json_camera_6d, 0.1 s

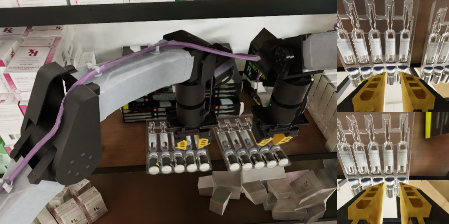R 231 64 654, 0 69 73, 99 -8 8, 23. L 52 71 646, 7 72 69, 99 -11 1, 23. Camera 569, 0 -71 -71
{"right": {"position": [0.231, 0.064, 0.654], "rotation": [-0.112, -0.722, 0.683, 0.994, -0.082, 0.076], "gripper": 0.023}, "left": {"position": [0.052, 0.071, 0.646], "rotation": [-0.084, -0.685, 0.724, 0.994, -0.111, 0.010], "gripper": 0.023}}

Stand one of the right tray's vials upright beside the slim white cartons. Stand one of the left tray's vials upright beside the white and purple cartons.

{"right": {"position": [0.227, 0.070, 0.651], "rotation": [-0.118, -0.704, 0.700, 0.993, -0.079, 0.088], "gripper": 0.023}, "left": {"position": [0.052, 0.077, 0.645], "rotation": [-0.077, -0.670, 0.738, 0.995, -0.100, 0.013], "gripper": 0.023}}
